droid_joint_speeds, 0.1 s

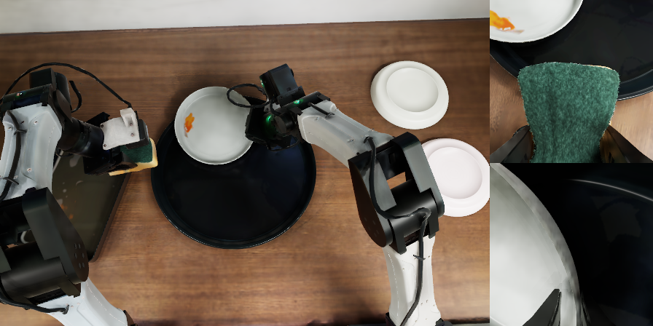R joints 24 128 89 -27 -18 41, 443 11 22, 23 44 -87, -15 -87 -48, 15. L joints 14 109 85 -67 29 94, 361 258 121, 10 -48 -87, -98 -20 0, 46. Camera 22 37 905, 37 -1 -93, -3 -100 0

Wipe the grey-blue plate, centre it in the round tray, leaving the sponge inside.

[0.02, -0.01, -0.04, 0.02, 0.01, 0.03, 0.92, 0.00, 0.00, 0.00, 0.00, 0.00, 0.00, 0.54]
